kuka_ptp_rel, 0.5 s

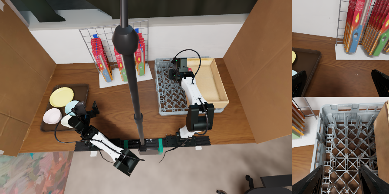R joints 3 85 71 -30 -3 3, 422 -226 229, 71 7 -70, 4 -100 -6, 49. L joints 53 20 8 -1 50 2, 223 337 200, 99 6 -13, 7 -99 12, 91. Camera -186 -19 976, 49 -1 -87, -4 -100 -1

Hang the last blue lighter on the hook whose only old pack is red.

R: PTP_REL {A1 -8.71, A2 7.07, A3 14.34, A4 -20.53, A5 -2.26, A6 -6.67}
R: GRIP(50.3)
